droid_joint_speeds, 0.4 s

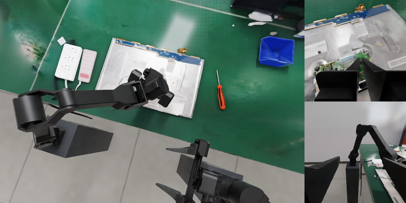R joints 68 24 20 5 -22 1, 39 -89 279, 1 100 3, 100 -1 -1, 85. L joints -54 115 67 -9 -23 -29, 326 13 34, 62 -18 -76, -30 -95 -2, 3. Camera 89 -39 781, 21 6 -98, 28 -96 0

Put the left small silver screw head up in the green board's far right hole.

[0.00, 0.00, 0.00, 0.00, 0.00, 0.00, 0.01, 0.00, -0.09, 0.08, -0.16, 0.00, 0.00, 0.99]
